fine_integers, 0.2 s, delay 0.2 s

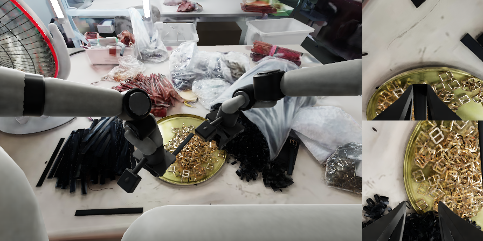R 406 -54 128, -14 17 -97, 76 65 0, 38. L 325 131 94, 0 0 -100, 60 80 0, 16. Base. Camera 63 63 590, 69 -1 -72, -1 -100 1
40641,-5361,12812,-12314,-26617,-1441,3844,32462,13053,9381,9840,29796,-11,1589,0,0,0

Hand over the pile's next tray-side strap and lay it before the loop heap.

42110,-3105,12549,-12399,-26399,-1562,3988,33069,12435,9571,12066,28956,40,96,-2,0,3
